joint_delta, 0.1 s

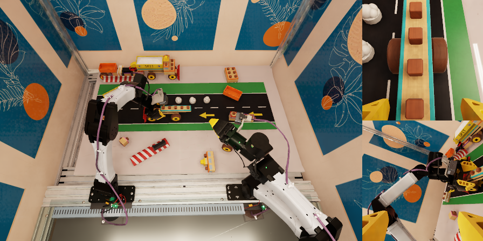R joints 32 26 22 6 -15 68, 204 -129 274, 69 73 2, 28 -24 -93, 65. L joints -14 122 92 -48 43 71, 401 89 73, -2 -70 -71, -100 1 2, 64. Camera -166 -1 943, 50 -1 -87, -1 -100 0

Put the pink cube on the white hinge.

R500500500500500500501 L529467529429488512502
